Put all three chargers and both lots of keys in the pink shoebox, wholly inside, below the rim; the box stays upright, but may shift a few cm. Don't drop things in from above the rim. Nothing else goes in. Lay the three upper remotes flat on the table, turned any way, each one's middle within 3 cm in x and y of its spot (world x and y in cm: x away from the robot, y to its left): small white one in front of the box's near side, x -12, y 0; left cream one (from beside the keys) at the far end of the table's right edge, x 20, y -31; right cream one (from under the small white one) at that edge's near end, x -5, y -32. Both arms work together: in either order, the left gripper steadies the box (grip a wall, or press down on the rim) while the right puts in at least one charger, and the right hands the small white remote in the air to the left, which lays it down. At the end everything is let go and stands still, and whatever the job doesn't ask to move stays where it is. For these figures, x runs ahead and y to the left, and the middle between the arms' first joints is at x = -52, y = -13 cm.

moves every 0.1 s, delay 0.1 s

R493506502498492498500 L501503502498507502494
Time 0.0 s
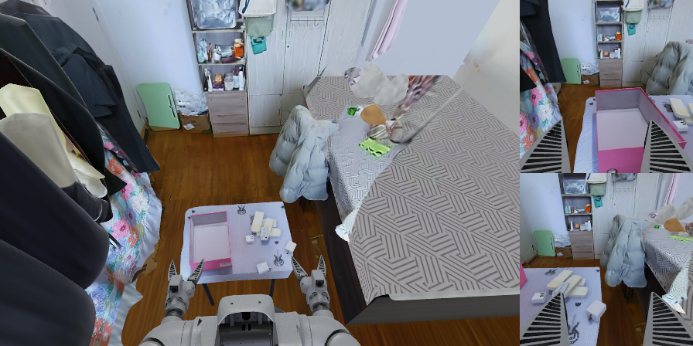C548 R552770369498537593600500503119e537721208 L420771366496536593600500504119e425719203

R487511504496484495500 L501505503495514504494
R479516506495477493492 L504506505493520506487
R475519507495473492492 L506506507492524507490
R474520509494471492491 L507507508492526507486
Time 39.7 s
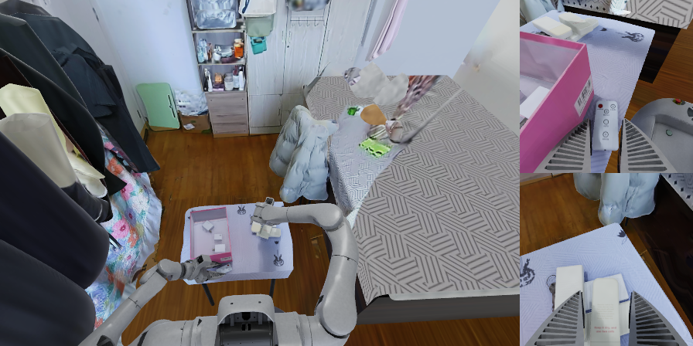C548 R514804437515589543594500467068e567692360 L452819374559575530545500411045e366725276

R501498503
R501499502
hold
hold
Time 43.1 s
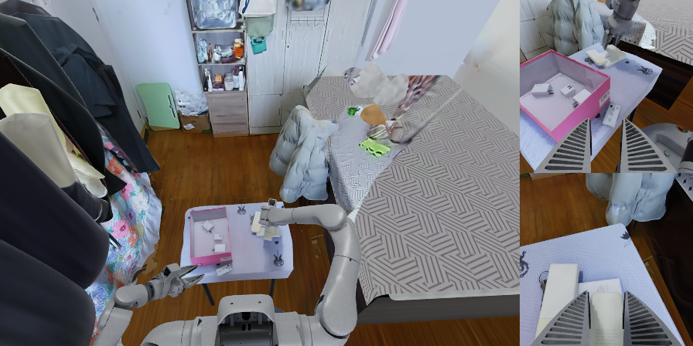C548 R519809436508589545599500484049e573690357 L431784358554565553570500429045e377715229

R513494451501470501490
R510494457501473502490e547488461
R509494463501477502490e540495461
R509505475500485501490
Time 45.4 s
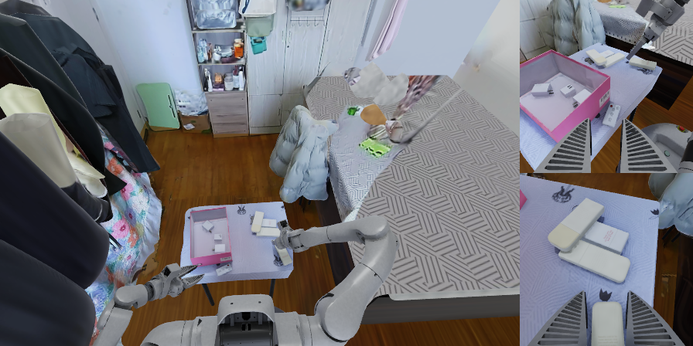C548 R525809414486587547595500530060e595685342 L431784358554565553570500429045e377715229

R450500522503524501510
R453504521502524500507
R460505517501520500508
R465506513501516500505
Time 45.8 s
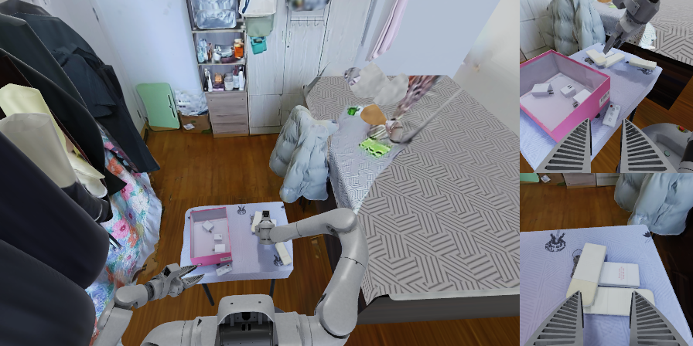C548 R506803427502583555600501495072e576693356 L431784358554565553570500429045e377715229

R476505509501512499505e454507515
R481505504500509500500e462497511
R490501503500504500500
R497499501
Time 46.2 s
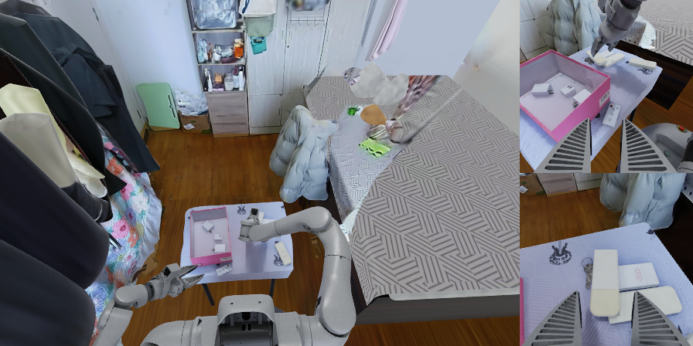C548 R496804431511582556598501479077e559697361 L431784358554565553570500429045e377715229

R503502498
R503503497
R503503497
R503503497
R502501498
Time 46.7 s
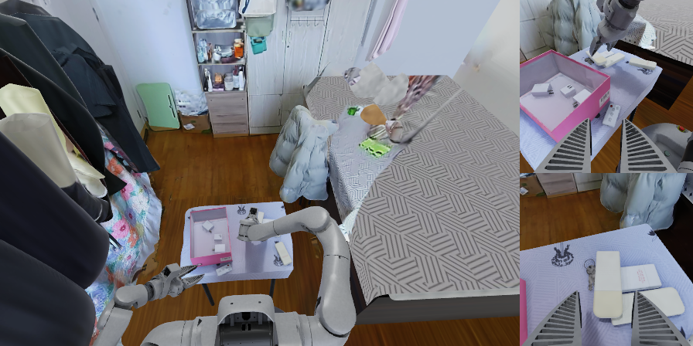C548 R496804432511582556598501479077e558696361 L431784358554565553570500429045e377715229

hold
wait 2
R502510505500500500494
R504519512500500499494
R504523512500500499495
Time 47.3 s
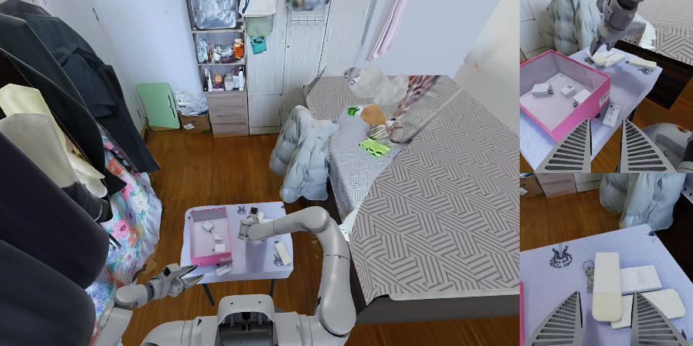C548 R496806434512582556598501478073e557697361 L431784358554565553570500429045e377715229

R502521510e488503502
R501518508e488499502
R498508511
R499504507
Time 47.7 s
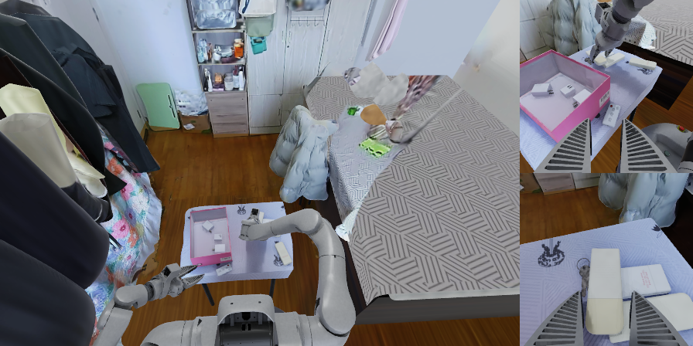C548 R498814438512582556598500479070e554699362 L431784358554565553570500429045e377715229

R500504500
R500504498499500500471
R500503498499500500471
R500503498500500500489
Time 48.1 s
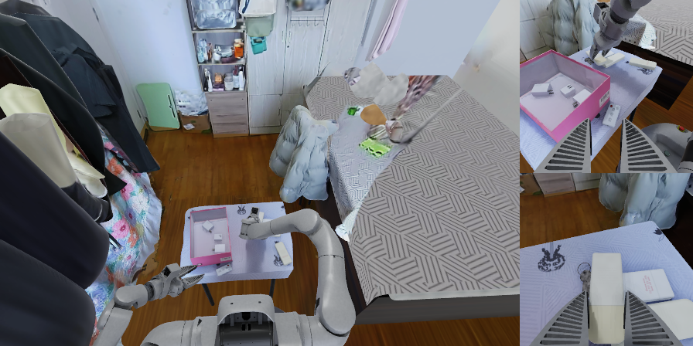C548 R498814439512582556598500479052e553700362 L431784358554565553570500429045e377715229

R499503498500500500490
R499503498499500500490
R499502498
R500502498
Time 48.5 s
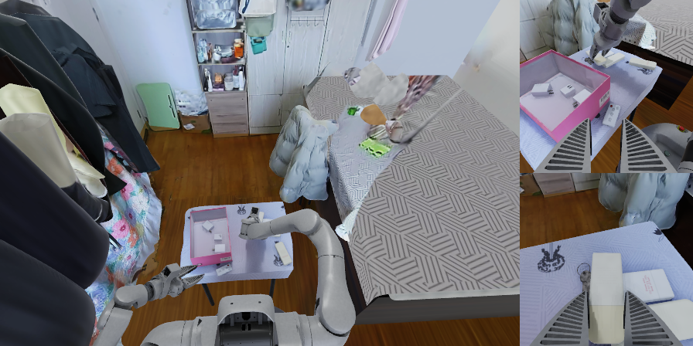C548 R498814439512582556598500478052e553700362 L431784358554565553570500429045e377715229

R500503497
R499502497
R499502497
R499502497
R500502497
R500502497
R501485499500498500490
R503467500
R526473517500486500490
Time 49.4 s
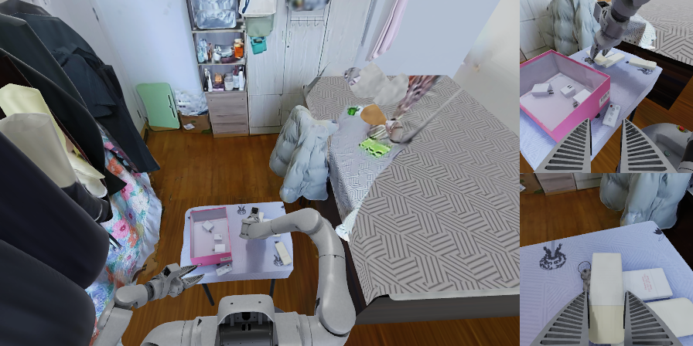C548 R498811438512582556598500480052e556697361 L431784358554565553570500429045e377715229

R545488531500473501490
R561495534500471500490
R559494535501471500490
R555494535502475500490
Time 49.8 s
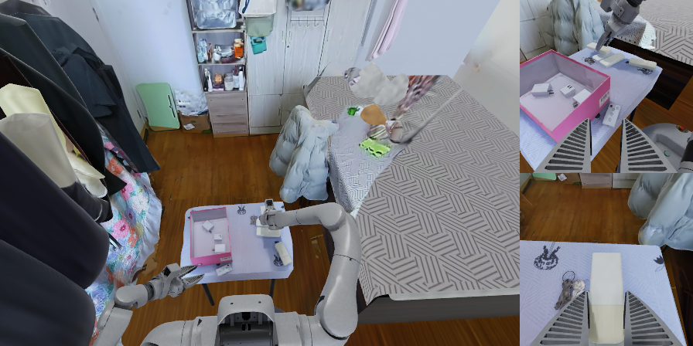C548 R514809448489583555598501518052e573687357 L431784358554565553570500429045e377715229

R550496531501478499490e521508488
R533505521501486499490e510517494
R524519510500494499490
R508522502500497500490
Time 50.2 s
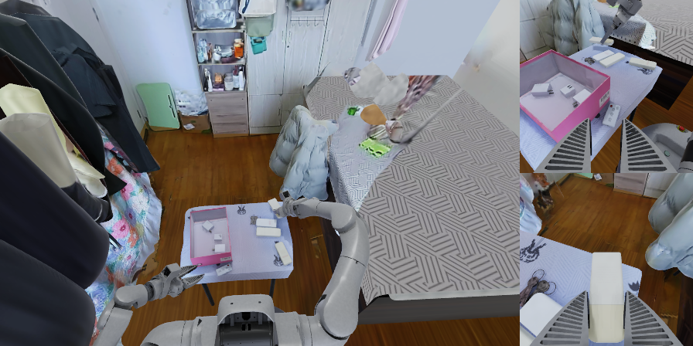C548 R529809459475582551590501544052e581689354 L431784358554565553570500429045e377715229

R504521501
R500513500500499499514
R500504501500499499512
R500500501501499500508
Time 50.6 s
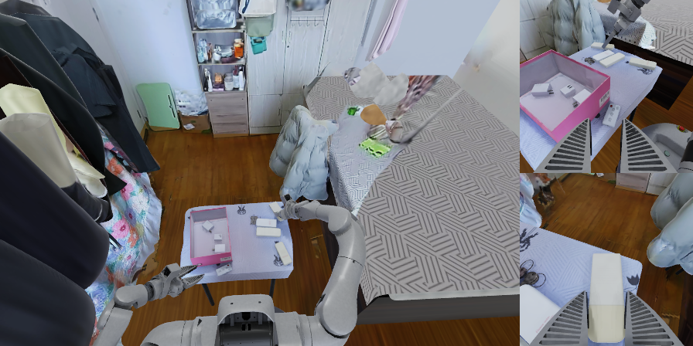C548 R531816460474582550590501544058e580694354 L431784358554565553570500429045e377715229

hold
hold
R498501499
hold
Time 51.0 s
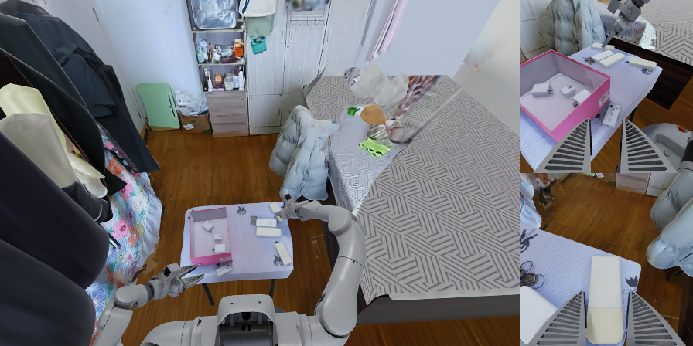C548 R531816460474582551589501545061e580694354 L431784358554565553570500429045e377715229

hold
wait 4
R496483497
R492466495499500499500
R472465495499501497494
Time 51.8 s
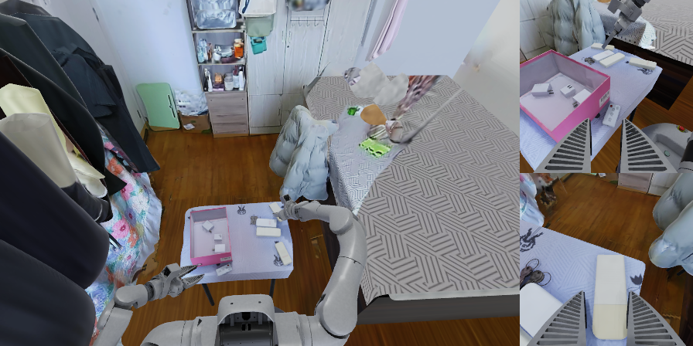C548 R529813458474583550589501546061e580692354 L431784358554565553570500429045e377715229

R450474492498501496494
R436493486497500496490e471503515
R436507486497500495494e465516516
R448521480495501496493
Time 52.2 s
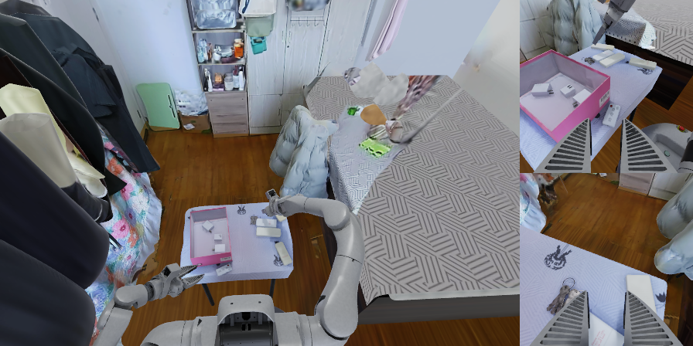C548 R509804455479585549589496545051e573687358 L431784358554565553570500429045e377715229

R455518485496501496500
R468511491497501497500
R476508493
R490504497e492509501
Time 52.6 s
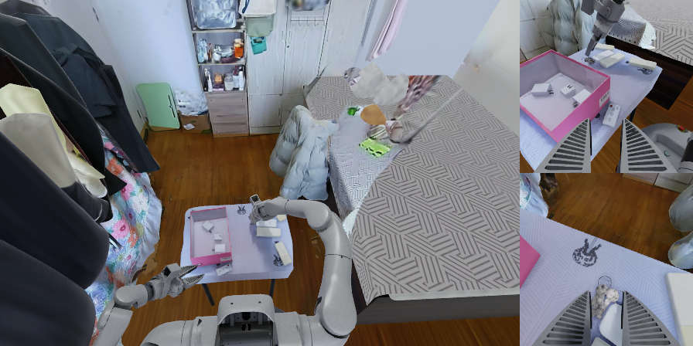C548 R493810449483587545590494544045e560692361 L431784358554565553570500429045e377715229

R497502499
R505502501
R505500502
R504499502
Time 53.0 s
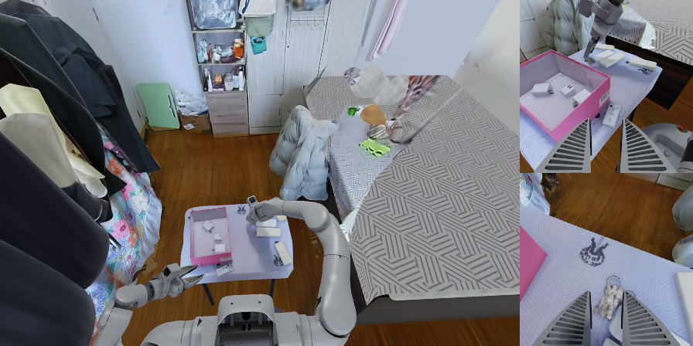C548 R490811448483588545590495544045e559694361 L431784358554565553570500429045e377715229

R503499502
R502499502
R501499502
hold
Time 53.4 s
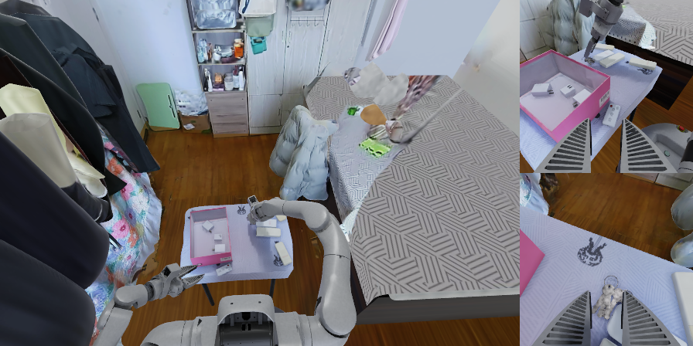C548 R491811448484588545590494544045e559694361 L431784358554565553570500429045e377715229

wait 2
R500502501500500500495
R499504502500500500495
R499506502
R498506502
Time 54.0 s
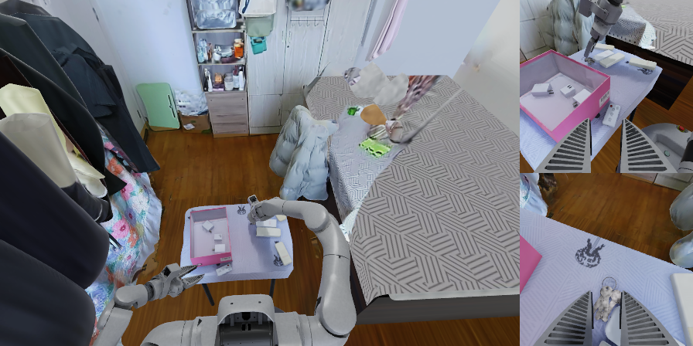C548 R491811450484588545590494543040e558695361 L431784358554565553570500429045e377715229

R499506502
R499507501
R499507501
R499507501
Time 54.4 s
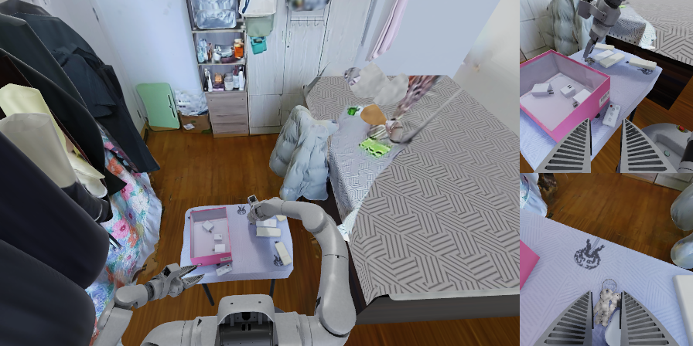C548 R491813451484588545590494543040e557697362 L431784358554565553570500429045e377715229

R499507502
R499507501499499499495
R499507501499499499495
R500507502
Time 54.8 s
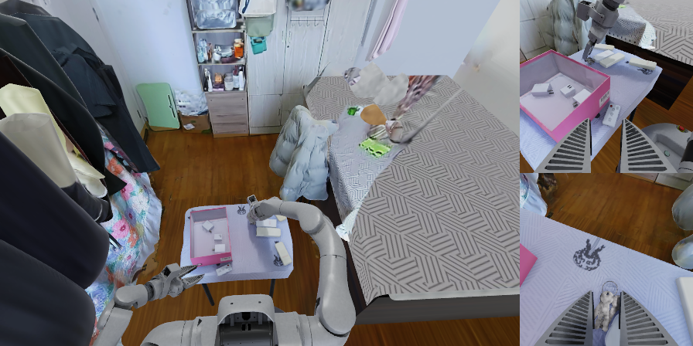C548 R490815452484588545590494544036e555699362 L431784358554565553570500429045e377715229

R500508501
R500508501
R500507501
R501506500
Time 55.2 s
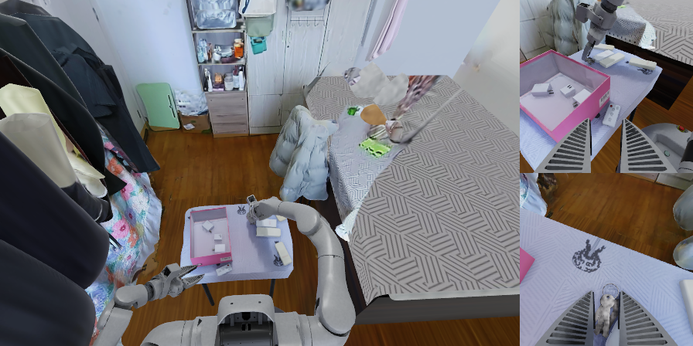C548 R490817453484588545590494544035e553701361 L431784358554565553570500429045e377715229

R501505499
R501505498
R501505498
R502504499
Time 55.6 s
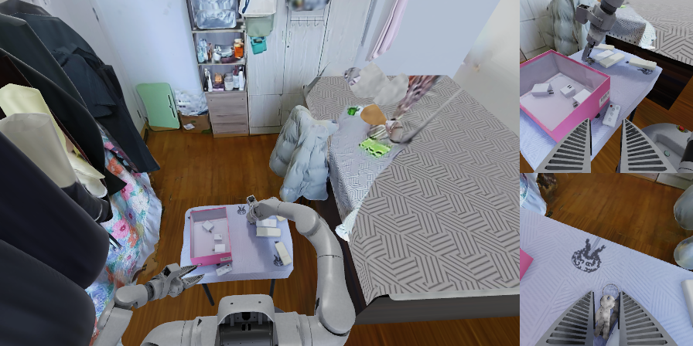C548 R489818454484588545590494544035e552702361 L431784358554565553570500429045e377715229

R502504499
R501504499
R501504499
R501504499
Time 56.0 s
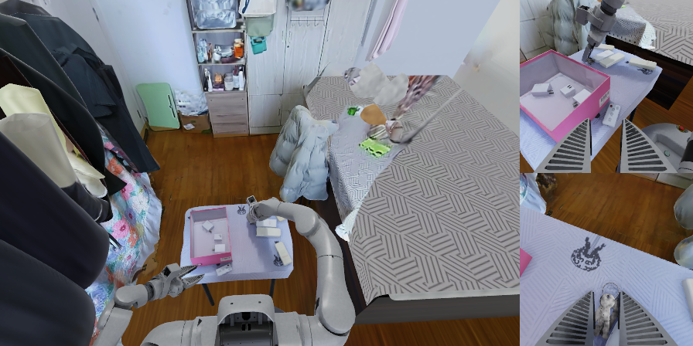C548 R490819453484588544590494544035e552702361 L431784358554565553570500429045e377715229

R501504499
R501504500
R501504500
R500500500
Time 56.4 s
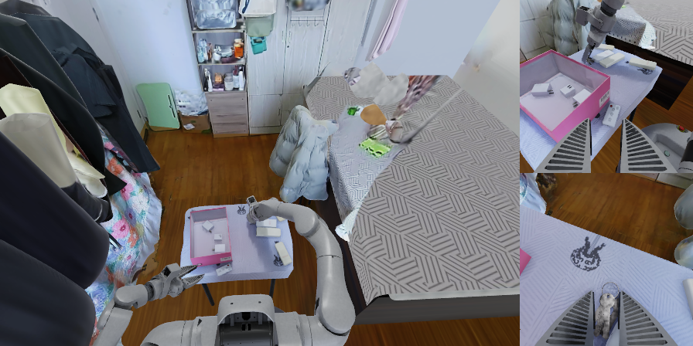C548 R490819454484588545590494544035e552703361 L431784358554565553570500429045e377715229

R500500500
hold
hold
hold
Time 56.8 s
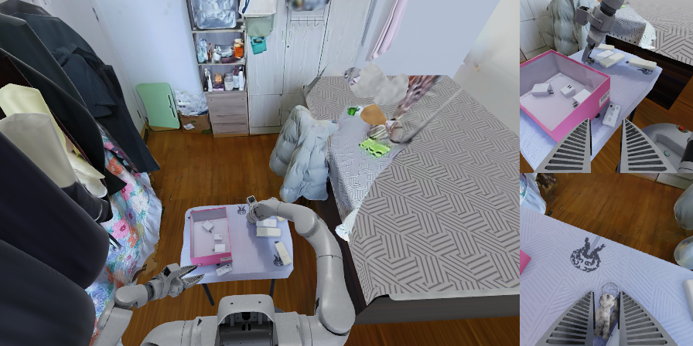C548 R490819454484588545590494544035e551703361 L431784358554565553570500429045e377715229

R501500499
R501500500500500500478
R500500500500500500478
R500500499500500500491
R500500499500500500492
